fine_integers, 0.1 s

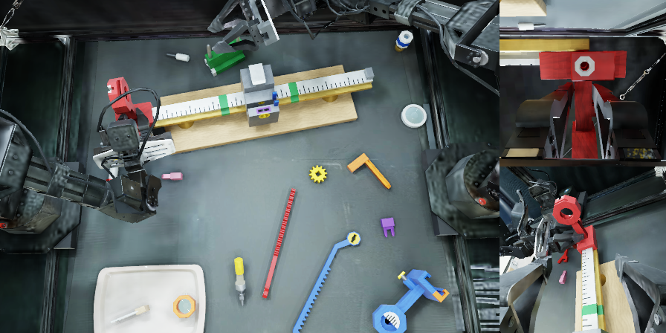R 265 62 222, -28 93 -25, 87 14 -46, 65. L 165 247 111, 95 19 -23, -19 98 2, 18. Camera -171 13 885, 27 -1 -96, -3 -100 0
26498,6244,22242,-14405,-11715,-5464,6500,16521,24652,11082,-1636,18010,1535,1792

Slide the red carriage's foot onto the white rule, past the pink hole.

26498,6244,22217,-14400,-11729,-5462,6500,16643,23200,11099,-1660,18128,1339,0
